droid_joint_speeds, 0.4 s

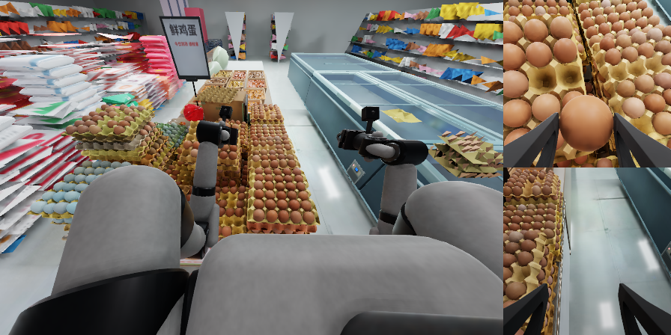R joints 7 21 27 -145 36 71 6, 546 -319 421, 91 -7 -41, -8 -100 0, 60. L joints -4 5 -2 -134 -6 80 -17, 607 155 377, 80 -18 -58, -22 -98 0, 46. Torso joints 700. Base. Camera 62 62 738, 70 0 -72, 1 -100 1

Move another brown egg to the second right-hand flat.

[0.00, 0.00, 0.00, 0.00, 0.00, 0.00, 0.00, 0.34, 0.03, -0.31, -0.32, 0.23, -0.14, -0.13, 0.31, 0.54, 0.000, 0.000, 0.000, 0.000]
